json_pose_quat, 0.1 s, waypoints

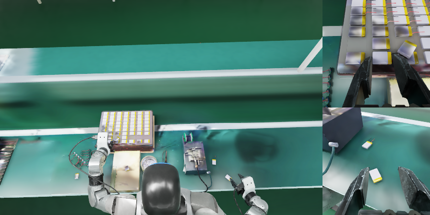R 150 -365 54, 86 30 -42, 33 -94 1, 43. L 340 287 104, 76 -2 -65, -2 -100 0, 28. Camera -99 0 1066, 56 0 -83, -2 -100 -2
{"right": {"position": [0.150, -0.365, 0.054], "rotation": [0.085, -0.830, -0.144, -0.533], "gripper": 0.043}, "left": {"position": [0.340, 0.287, 0.104], "rotation": [0.004, 0.909, -0.009, 0.416], "gripper": 0.028}}

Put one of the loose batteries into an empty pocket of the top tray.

{"right": {"position": [0.155, -0.359, 0.058], "rotation": [-0.029, -0.859, 0.066, -0.507]}, "left": {"position": [0.340, 0.288, 0.104], "rotation": [0.006, 0.909, -0.006, 0.416], "gripper": 0.017}}
